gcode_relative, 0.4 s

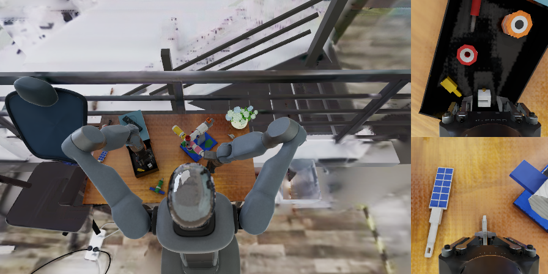R 351 -45 15, 4 35 -94, 100 -7 1, 8. L 393 288 18, -20 -18 -96, 64 -77 0, 44. Camera -157 -35 1370, 48 -1 -88, -2 -100 0

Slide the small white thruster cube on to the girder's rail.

T1 G91 G1 X0.0 Y0.0 Z0.0 A0.0 B0.0 C0.0 S0.0
T2 G91 G1 X0.0 Y0.1 Z-0.2 A0.1 B0.0 C-0.1 S0.0
